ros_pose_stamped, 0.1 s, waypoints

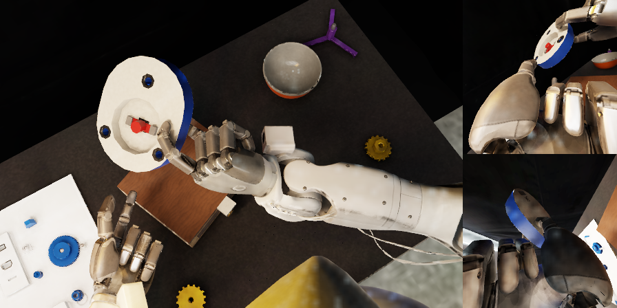R 485 -24 295, 97 21 9, 19 -49 -85, 29, tips -43 -75 195, -41 -116 199, -22 -78 99, -2 -81 93, 16 -87 81. L 432 101 238, 70 -62 37, 12 -40 -91, 58, tips -50 63 193, -49 135 199, -20 79 100, 0 81 94, 18 85 83. Camera 222 31 955, 26 -15 -95, -50 -86 0
right_pose: {position: {x: 0.4845, y: -0.0236, z: 0.2947}, orientation: {x: -0.618, y: 0.268, z: -0.602, w: 0.430}}
right_gripper: {position: 0.0291}
right_thumb: {thumb_x: -0.0431, thumb_y: -0.0753, thumb_z: 0.1948}
right_index: {index_x: -0.0414, index_y: -0.1158, index_z: 0.1990}
right_middle: {middle_x: -0.0218, middle_y: -0.0778, middle_z: 0.0993}
right_ring: {ring_x: -0.0016, ring_y: -0.0808, ring_z: 0.0930}
right_little: {little_x: 0.0163, little_y: -0.0873, little_z: 0.0811}
left_pose: {position: {x: 0.4317, y: 0.1011, z: 0.2383}, orientation: {x: -0.287, y: 0.484, z: -0.787, w: 0.254}}
left_gripper: {position: 0.0578}
left_thumb: {thumb_x: -0.0495, thumb_y: 0.0634, thumb_z: 0.1932}
left_index: {index_x: -0.0490, index_y: 0.1349, index_z: 0.1994}
left_middle: {middle_x: -0.0196, middle_y: 0.0786, middle_z: 0.1001}
left_ring: {ring_x: -0.0001, ring_y: 0.0808, ring_z: 0.0938}
left_little: {little_x: 0.0182, little_y: 0.0851, little_z: 0.0828}

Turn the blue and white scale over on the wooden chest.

right_pose: {position: {x: 0.4863, y: -0.0230, z: 0.2960}, orientation: {x: -0.616, y: 0.273, z: -0.598, w: 0.434}}
right_gripper: {position: 0.0000}
right_index: {index_x: -0.0414, index_y: -0.1157, index_z: 0.1990}
left_pose: {position: {x: 0.4349, y: 0.0996, z: 0.2394}, orientation: {x: -0.287, y: 0.484, z: -0.786, w: 0.255}}
left_gripper: {position: 0.0597}
left_thumb: {thumb_x: -0.0493, thumb_y: 0.0638, thumb_z: 0.1932}
left_index: {index_x: -0.0488, index_y: 0.1345, index_z: 0.1994}
